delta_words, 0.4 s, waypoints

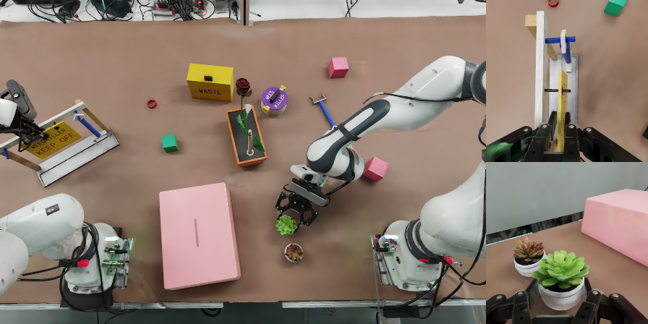R 145 1004 133, -44 48 -75, -87 -2 50, 61. L -639 827 392, 13 98 12, 57 2 -82, 13. Camera 1045, 0 94 34, 100 0 0

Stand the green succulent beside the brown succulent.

R right 3 down 20 near 6 tipaway 2 ccw 2 tipleft 1 close 40 L right 0 close 1
